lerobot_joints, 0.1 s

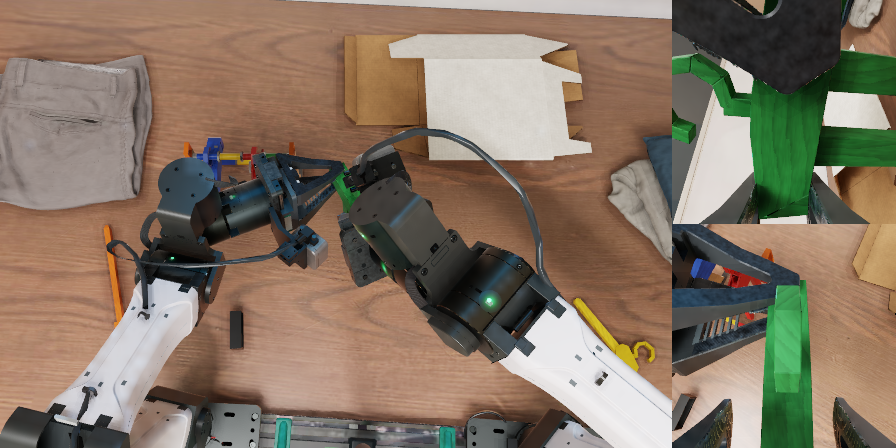R joints 52 80 77 -46 10 21, 258 23 275, 55 38 -75, 47 -88 -10, 47. L joints -10 73 33 30 53 83, 314 61 259, 46 -88 -11, -26 -2 -96, 21. Camera 48 39 921, 29 2 -96, 6 -100 0
{"right_j1.pos": 51.7, "right_j2.pos": 79.6, "right_j3.pos": 76.6, "right_j4.pos": -46.4, "right_j5.pos": 9.9, "right_j6.pos": 21.5, "right_grip.pos": 50, "left_j1.pos": -10.2, "left_j2.pos": 73.1, "left_j3.pos": 33.4, "left_j4.pos": 30.2, "left_j5.pos": 53.0, "left_j6.pos": 83.1, "left_grip.pos": 23}

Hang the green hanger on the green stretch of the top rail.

{"right_j1.pos": 51.7, "right_j2.pos": 79.6, "right_j3.pos": 75.8, "right_j4.pos": -46.1, "right_j5.pos": 9.7, "right_j6.pos": 21.5, "right_grip.pos": 51, "left_j1.pos": -10.2, "left_j2.pos": 73.1, "left_j3.pos": 33.4, "left_j4.pos": 30.2, "left_j5.pos": 53.0, "left_j6.pos": 83.1, "left_grip.pos": 7}
